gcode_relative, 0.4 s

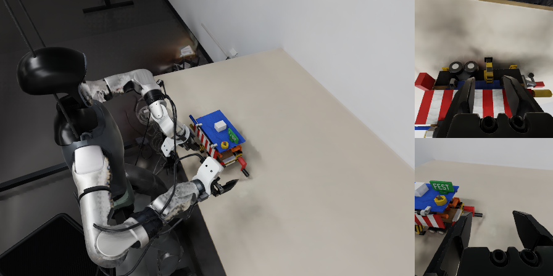R 331 -217 162, 93 21 -29, 23 -97 1, 53. L 307 -3 65, 51 6 -86, -9 100 2, 36. Camera 117 -545 792, 26 58 -77, 92 -40 0

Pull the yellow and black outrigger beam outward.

T1 G91 G1 X0.0 Y-0.3 Z0.2 A0.0 B0.0 C0.0 S53.3
T2 G91 G1 X4.9 Y0.1 Z-13.2 A-0.5 B-0.1 C0.2 S36.4
